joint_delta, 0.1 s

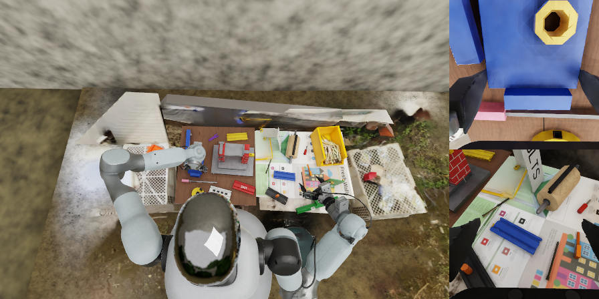R joints -91 73 89 115 3 -29 -78, 302 -436 216, 75 34 -57, 40 -92 -2, 92. L joints -16 -55 82 -95 -151 25 -67, 375 156 16, -7 13 -99, -10 -99 -12, 82. Camera 63 -34 1337, 33 1 -94, 3 -100 0

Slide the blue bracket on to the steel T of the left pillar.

L491508496486491501490487
